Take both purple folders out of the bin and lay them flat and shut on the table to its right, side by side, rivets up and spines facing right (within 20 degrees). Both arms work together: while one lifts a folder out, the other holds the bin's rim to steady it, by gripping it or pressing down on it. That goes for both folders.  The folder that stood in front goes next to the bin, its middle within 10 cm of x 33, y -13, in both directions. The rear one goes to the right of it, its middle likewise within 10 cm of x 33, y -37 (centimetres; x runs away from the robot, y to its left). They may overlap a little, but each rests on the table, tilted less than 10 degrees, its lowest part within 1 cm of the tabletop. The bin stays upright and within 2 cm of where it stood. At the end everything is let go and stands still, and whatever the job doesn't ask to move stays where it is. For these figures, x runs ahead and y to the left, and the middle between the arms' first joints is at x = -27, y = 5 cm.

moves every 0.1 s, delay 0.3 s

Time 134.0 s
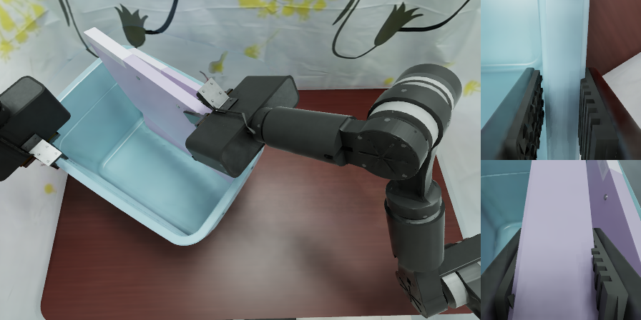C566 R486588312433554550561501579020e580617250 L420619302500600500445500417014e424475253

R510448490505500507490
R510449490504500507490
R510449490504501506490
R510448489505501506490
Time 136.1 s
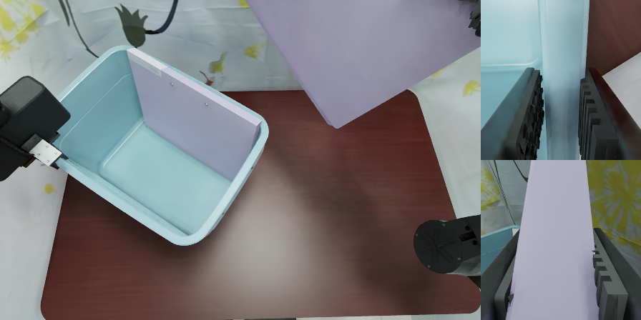C566 R557545322437532570577521560020e584605262 L420619302500600500445500417014e424475253

R504501500
hold
hold
hold
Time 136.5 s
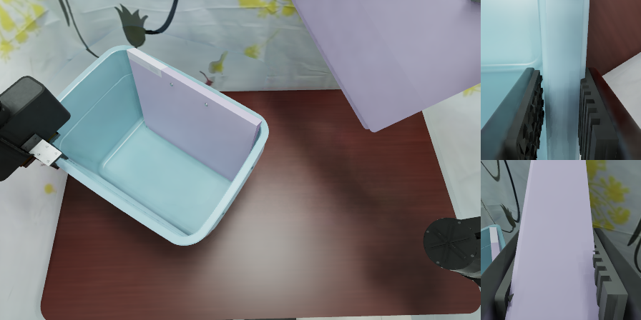C566 R568548323440533573580525555020e587606261 L420619302500600500445500417014e424475253

R499504501500499501490e499504496
R495514503498498504490e496514487
R492530505496498509490e493526475
R489545506493498513490e489537461
R488560505490498516490e486542449
R490569503488500519490e484544437
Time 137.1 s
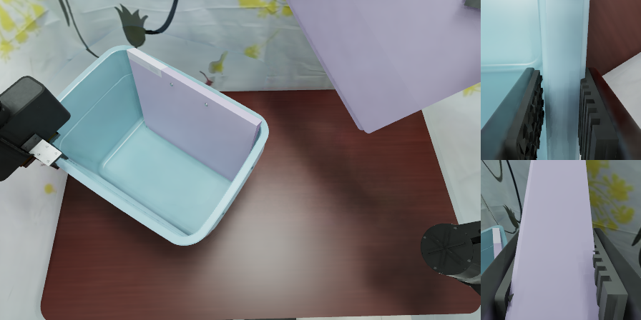C566 R567552324436529571577530556020e586612255 L420619302500600500445500417014e424475253

R494578499486503522490e482543427
R499584493485505524490e481538419
R505589488484508524490e481530415
R511590483483511523490e482521416
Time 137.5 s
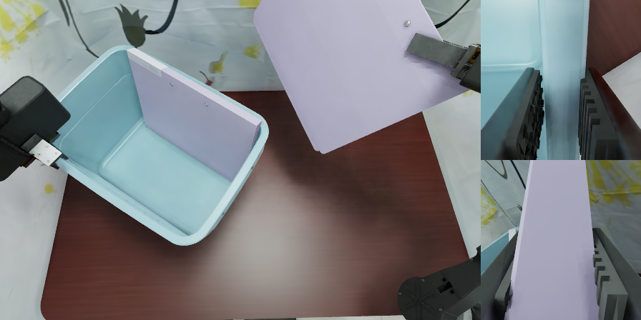C566 R563577326430521568565558549020e581627232 L420619302500600500445500417014e424475253

R516588477483513521490e484513420
R519582474483513518490e486506428
R518571473485512514490e488500441
R515554476489510510490e490497455
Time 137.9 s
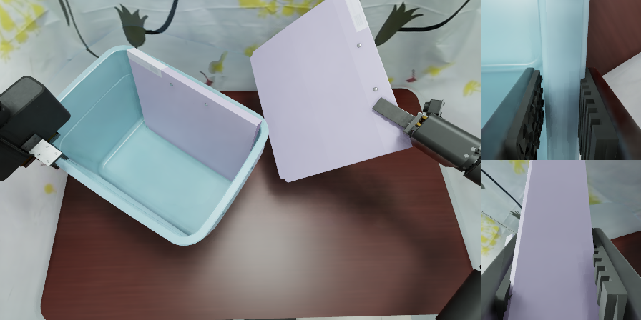C566 R568611321435513575546585525020e574637201 L420619302500600500445500417014e424475253

R508533484493506506490e494497473
R503514493497502502490e498499489
R500503498
hold
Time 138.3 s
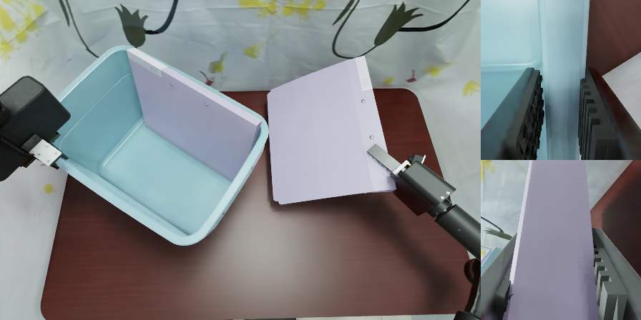C566 R575634312444517581535594504020e571637182 L420619302500600500445500417014e424475253

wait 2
R500505500
R499511500498500499490
R499514500497500498490e521508489
R499513500e528510486
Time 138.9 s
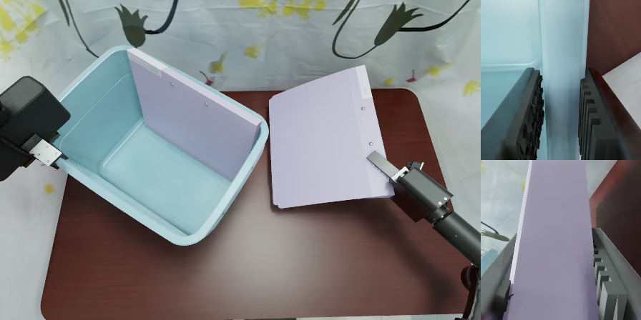C566 R575635312445517582535594504020e572638179 L420619302500600500445500417014e424475253

R498516498498499497490
R498515498497499498490
R499513500e519505492
R499513500498500498490e522506491
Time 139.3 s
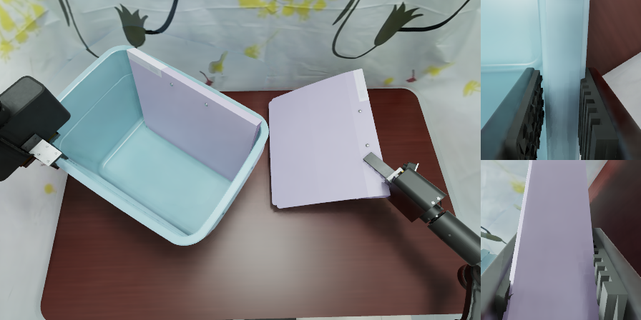C566 R574640312445521581537593501020e578640176 L420619302500600500445500417014e424475253

R499515498498499497490
R499513499498499498490
R498514500
R499513500498500498490e515503495
